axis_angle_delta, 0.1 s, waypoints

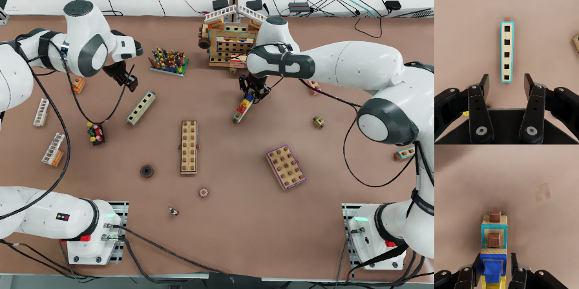R 507 -72 43, -26 13 -96, -51 -86 2, 40. L 464 401 209, 0 0 -100, -51 -86 0, 50. Camera -49 58 1044, 33 1 -95, 1 -100 -1

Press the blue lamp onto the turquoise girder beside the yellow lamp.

right position: 0.2 0.4 0.8; rotation: 0.79 -0.61 -0.06 1.1; gripper: 3.9
left rotation: 0.97 0.03 -0.24 0.4; gripper: 5.0
